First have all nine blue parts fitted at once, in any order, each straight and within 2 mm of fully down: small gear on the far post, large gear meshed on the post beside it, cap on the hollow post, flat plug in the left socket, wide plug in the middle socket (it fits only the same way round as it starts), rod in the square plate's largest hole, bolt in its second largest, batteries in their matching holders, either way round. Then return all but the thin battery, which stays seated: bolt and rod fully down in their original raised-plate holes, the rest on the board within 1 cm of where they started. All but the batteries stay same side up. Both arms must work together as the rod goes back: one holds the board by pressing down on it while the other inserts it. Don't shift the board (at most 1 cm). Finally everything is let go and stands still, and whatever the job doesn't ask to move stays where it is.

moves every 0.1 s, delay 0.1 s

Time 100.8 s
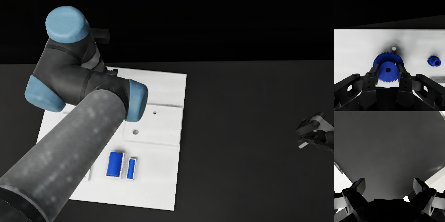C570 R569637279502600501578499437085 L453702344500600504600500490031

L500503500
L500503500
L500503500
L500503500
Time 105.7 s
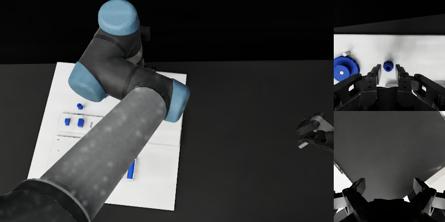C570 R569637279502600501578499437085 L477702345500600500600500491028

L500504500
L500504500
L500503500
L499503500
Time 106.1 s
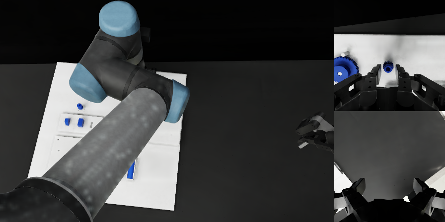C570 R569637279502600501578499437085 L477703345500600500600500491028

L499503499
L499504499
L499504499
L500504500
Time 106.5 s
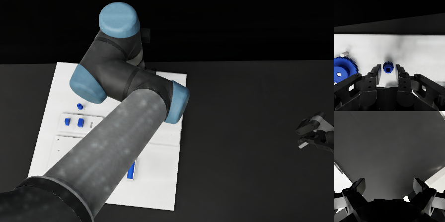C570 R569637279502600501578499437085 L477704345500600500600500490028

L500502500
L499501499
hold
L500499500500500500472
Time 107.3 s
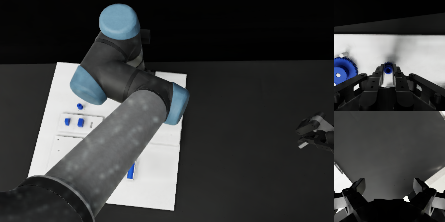C570 R569637279502600501578499437085 L477705344500600500600500491014

L500499500500500500486
hold
hold
hold
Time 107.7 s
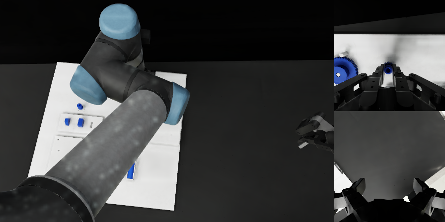C570 R569637279502600501578499437085 L477705344500600500600500490014

L500483500
L500467500
L500471501
L500488501
hold
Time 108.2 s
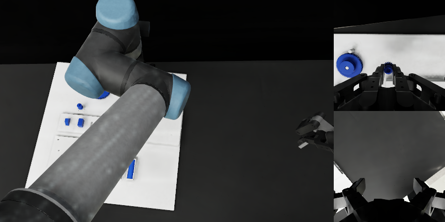C570 R569637279502600501578499437085 L477697344500600500600500490014

hold
L480502511500496499490
L441506529500487499490
L423508535500484500490
L448506521500489501490
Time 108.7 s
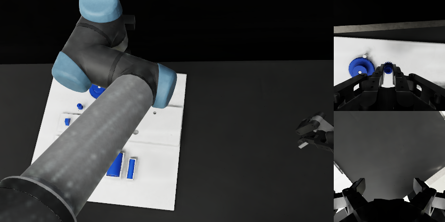C570 R569637279502600501578499437085 L461698352500600500600500503014

L483503505500497500490
L500502499
hold
hold
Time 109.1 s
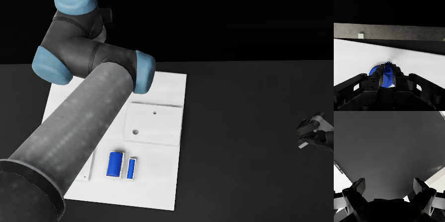C570 R569637279502600501578499437085 L457698353500600500600499505014

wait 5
L499502500
L499503500
L499504500
L500503500
L500503499
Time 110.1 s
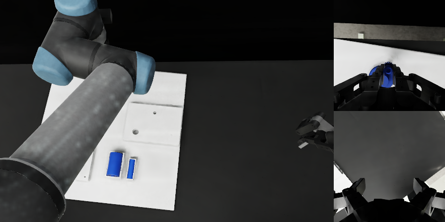C570 R569637279502600501578499437085 L457699353500600500600500505014

L500503499
L500503500
L500502500
L500502500
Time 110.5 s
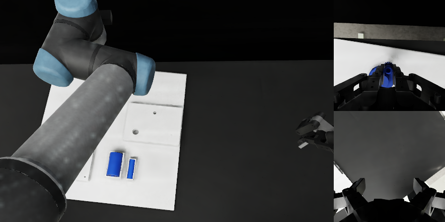C570 R569637279502600501578499437085 L457700353500600500600500505014

L500502500
L500502501
L500503500
L500503500
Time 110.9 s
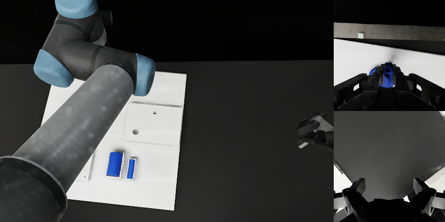C570 R569637279502600501578499437085 L457701353500600500600500505014

L500503500
L500503500
L500503500
L500503500
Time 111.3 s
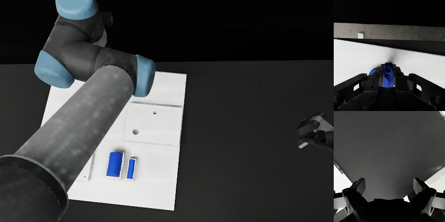C570 R569637279502600501578499437085 L457702353500600500600500505014

L500503500
L500503500
L500503500
L500503500
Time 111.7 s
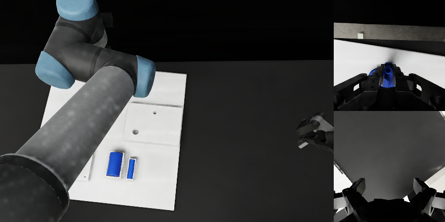C570 R569637279502600501578499437085 L457702353500600500600500505014

L500503500
L500503500
L500503500
L500503500
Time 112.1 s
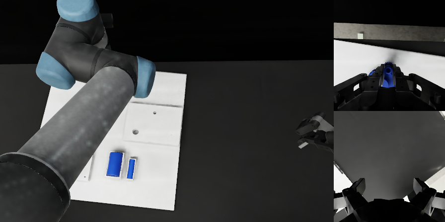C570 R569637279502600501578499437085 L457703353500600500600500505014

L500503499
L500503499
L500503500
L500502500
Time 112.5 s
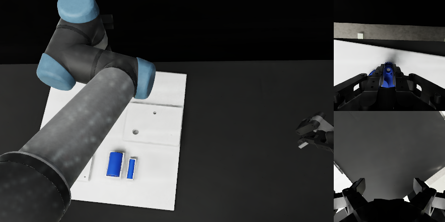C570 R569637279502600501578499437085 L457704353500600500600500505014

hold
hold
hold
L500500500500500500514
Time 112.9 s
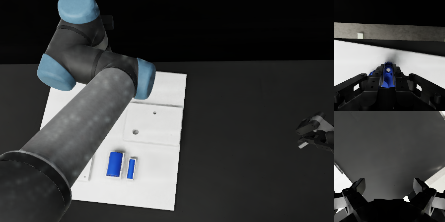C570 R569637279502600501578499437085 L457705353500600500600500505014

L500500500500500500514
L500499500500500500514
L500499500500500500507
L500481500
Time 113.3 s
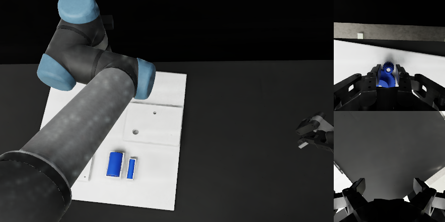C570 R569637279502600501578499437085 L457705353500600500600500505028

L500463500
L500467501
L500484501
L501497501
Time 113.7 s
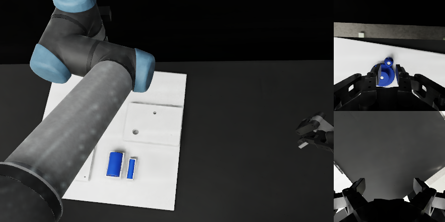C570 R569637279502600501578499437085 L457696353500600500600500505028

L501497501
L500497501
L500497501
L500498501
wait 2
L495499494500501500500
L483501477500504500500
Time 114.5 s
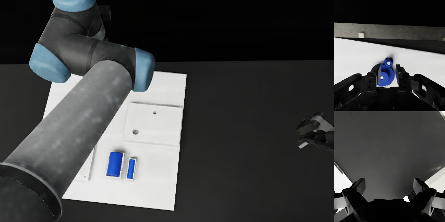C570 R569637279502600501578499437085 L456696353500600500600500505028

L469502456500508500500
L460504442500511500500
L462505442500510500500
L473505457500507500500
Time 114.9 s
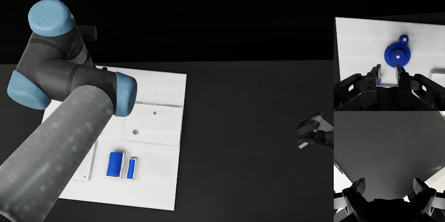C570 R569637279502600501578499437085 L446697337500600500600500495028

L487503479500503500500
L496501494
hold
hold
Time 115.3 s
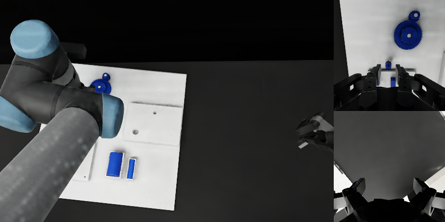C570 R569637279502600501578499437085 L441697329500600500600500491028

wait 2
L500503500
L500505500
L500507500
L500507499
L500508499
L500507499
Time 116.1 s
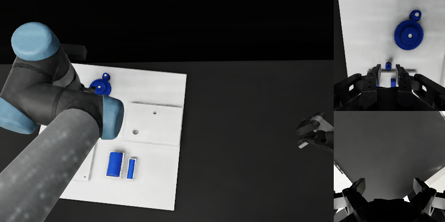C570 R569637279502600501578499437085 L441699329500600500600500491028

L500507499
L500506499
L500506499
L500505500
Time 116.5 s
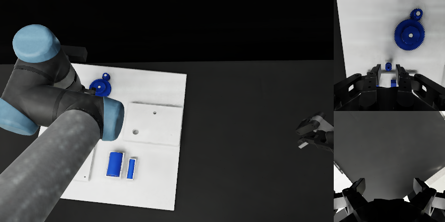C570 R569637279502600501578499437085 L441700329500600500600500491028

L500505500
L500505499
L500505500
L500506499
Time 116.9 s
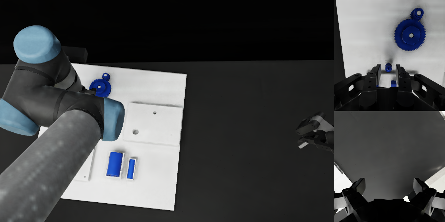C570 R569637279502600501578499437085 L441701329500600500600500491028

L500506500
L500505500
L500505500
L500505500
